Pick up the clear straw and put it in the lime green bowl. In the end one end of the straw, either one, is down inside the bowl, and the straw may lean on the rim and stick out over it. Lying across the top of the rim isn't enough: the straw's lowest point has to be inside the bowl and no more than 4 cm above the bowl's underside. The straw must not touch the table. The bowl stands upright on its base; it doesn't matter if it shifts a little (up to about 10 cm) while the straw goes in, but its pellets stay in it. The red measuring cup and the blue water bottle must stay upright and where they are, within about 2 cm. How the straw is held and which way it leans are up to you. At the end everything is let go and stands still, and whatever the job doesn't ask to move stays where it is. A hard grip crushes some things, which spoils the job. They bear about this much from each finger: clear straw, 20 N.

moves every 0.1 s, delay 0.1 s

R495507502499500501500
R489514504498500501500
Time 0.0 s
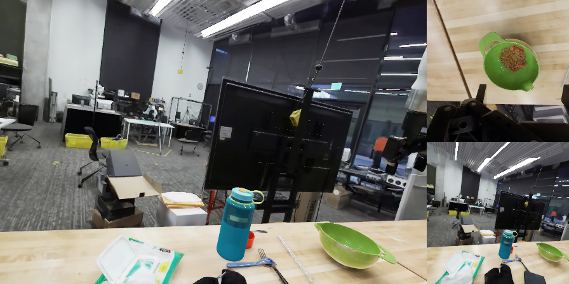C507 R630516389519594527404524484088e636450252

R476533509496500503489
R464548513494501505489
R454561518493501507482
R451568521492502508492
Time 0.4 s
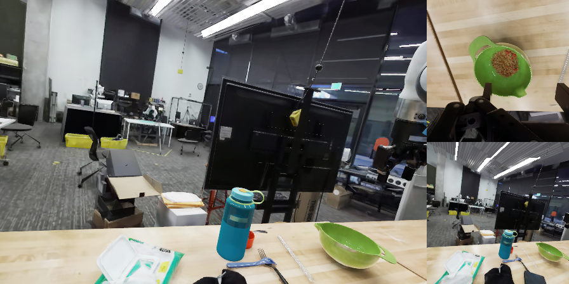C507 R624525390517596522404521482076e635450258

R451571523491502508485
R452571523491502508492
R453570524492502508484
R454569526492502507492
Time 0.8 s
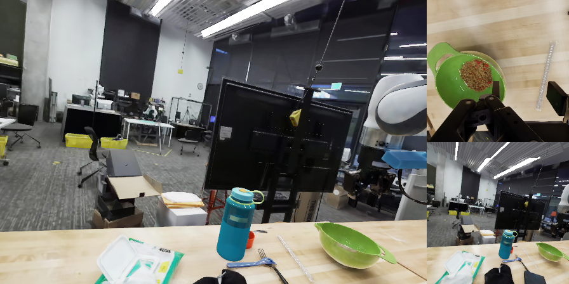C507 R610547393510599512403512481059e630451272

R455570526492503507482
R457571526492503507489
R461573525493502506491
R465574524495502505500
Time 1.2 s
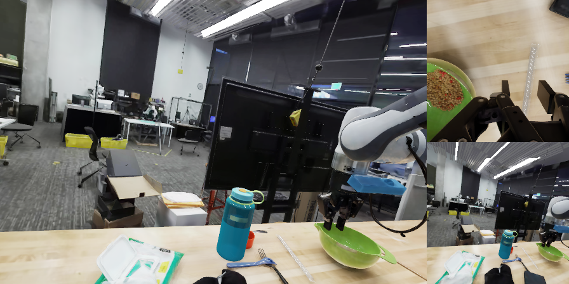C507 R598569397504600503402504481040e625455289

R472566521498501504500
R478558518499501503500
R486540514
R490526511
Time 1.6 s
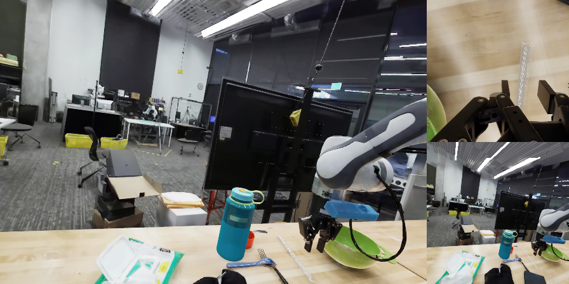C507 R591590400501600499402501481040e620462303

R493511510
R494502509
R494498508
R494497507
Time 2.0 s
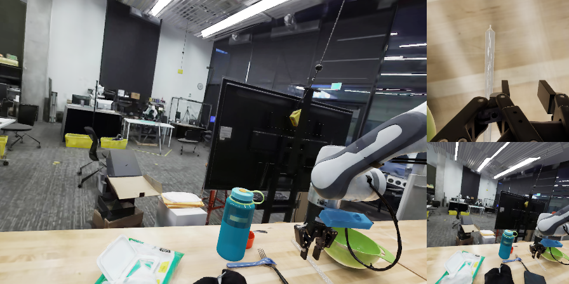C507 R591595402501600498402501481040e618464307

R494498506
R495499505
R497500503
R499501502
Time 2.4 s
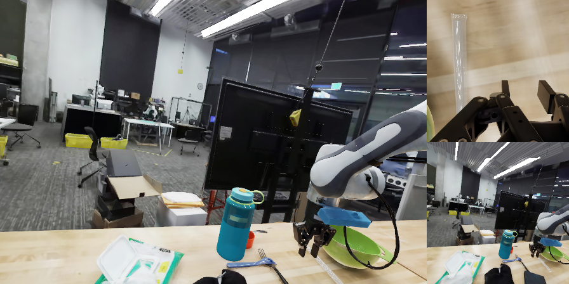C507 R589594403500600499402500482040e618464307

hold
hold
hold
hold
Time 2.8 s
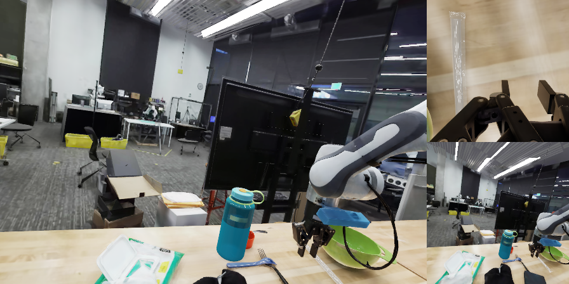C507 R589594403500600499402500482040e618465307

hold
R508499497501500499500
R516499494501501497500
R528500490501501496500
R539500485501500494500
R546500481501500492500
R549499479502500492500
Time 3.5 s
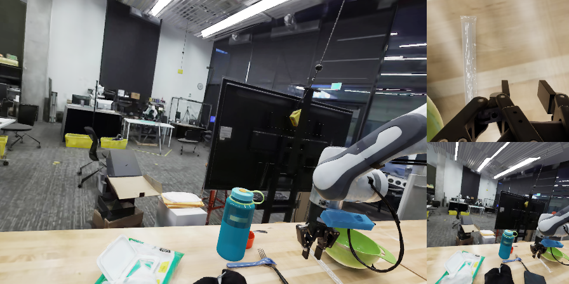C507 R594596403502600499401502484040e619464307

R547502478502500493500
R544505477502499493500
R534509480501499495500
R524512484501499496500
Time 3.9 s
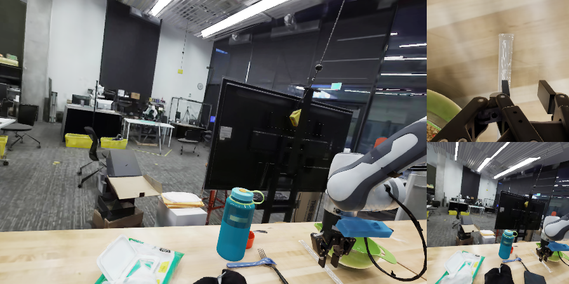C507 R606598399508600500401508485040e621463306

R515511488501499497487
R510511491501498498487
R509511494501498498489
R509512495
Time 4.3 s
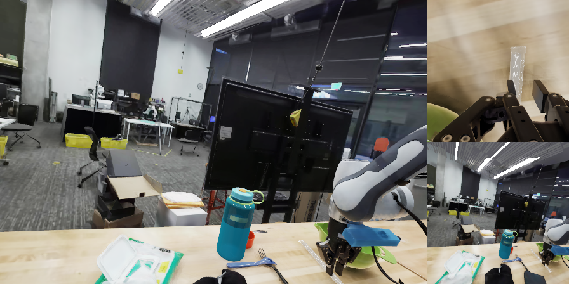C507 R609602397508600501401508485027e622463306

R509511496501498498492
R509510496501498498492
R509507496500498498492
R508506496
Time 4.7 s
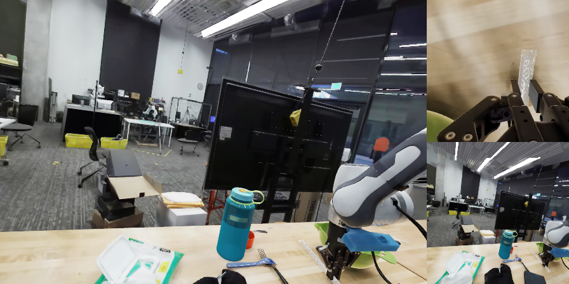C507 R610605397508600501401508485019e621464307

R508504496
R508502497
R508502497501498498492
R508502497501498498492
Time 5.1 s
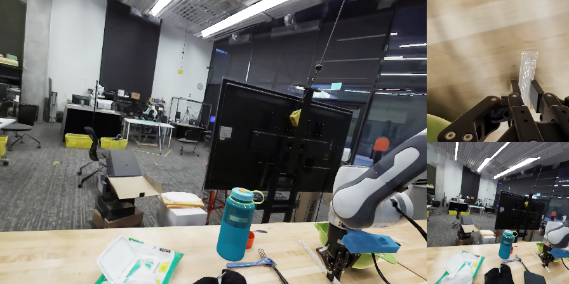C507 R610605397508600501401508485018e621464308

R508502497501498498494
R507502496
R506502495
R505502495
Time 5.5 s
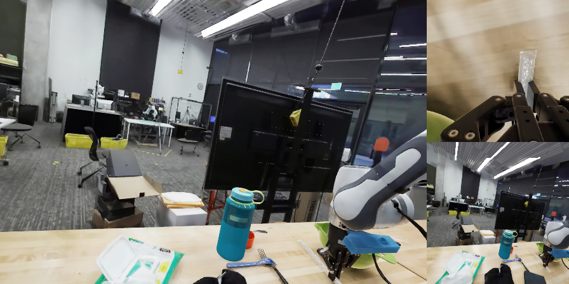C507 R611606397509600502402510484011e621464308

R505502495
R504502495
R504502495
R504502495
R504502495
R504502495
R504502495
R504502495
R504502495
R504502495
R504502495
R504502495
R504501495499501499507
R504501495499501499507
R504501494499501499496
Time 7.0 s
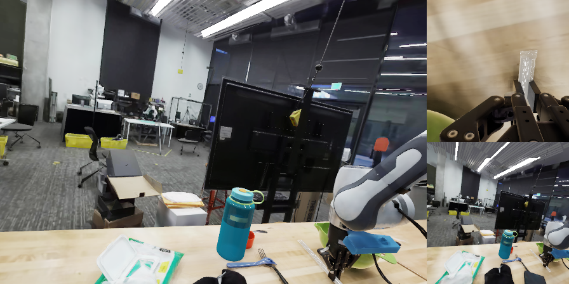C507 R611605397510600502402510484015e621464308

R501501494499500499493
R501501494499500499494
R500501495
R500501495
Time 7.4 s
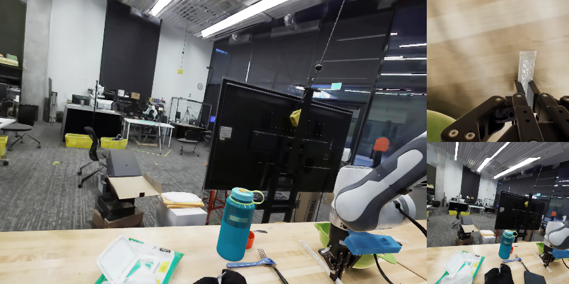C507 R612605397510599502402511484011e621464308

R500501495
R500501495
R500501495
R500501495
R500501496
R500501496
R500501496
R500501496
R500501496
R500501496
R500501496
R500501496
R500501496
R498491495
R497481494
R495456493499498501500
R493431494500497503500
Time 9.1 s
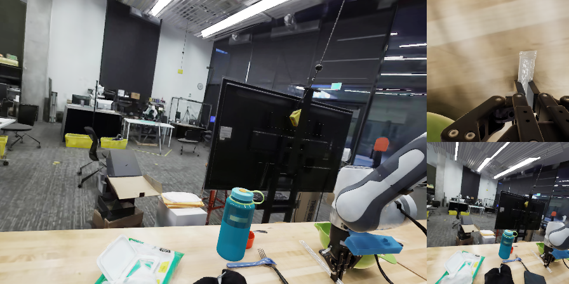C507 R612605396511599502402511484010e622463306

R501410496497498505500
R510399496494498506500
R530408498488504508500
R547421503484509508500
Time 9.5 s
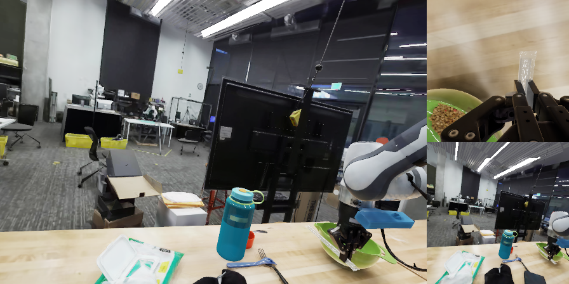C507 R615584395509600498402509485010e625457296

R552446506482512508500
R549466510482512507500
R532482512485509506500
R517492514489505505500
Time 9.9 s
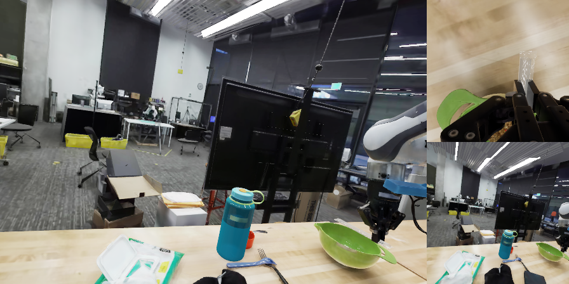C507 R633568393505598482400504499010e630456294

R501496514493502505500
R492495512496499505500
R489492510497498505500
R489490509498498505500
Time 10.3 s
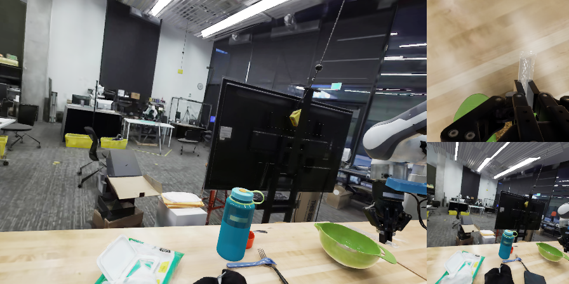C507 R638569395503597475400504503010e631459300

R488489508499498505500
R488490508499498505500
R491492507500498504500
R494495506500498503500
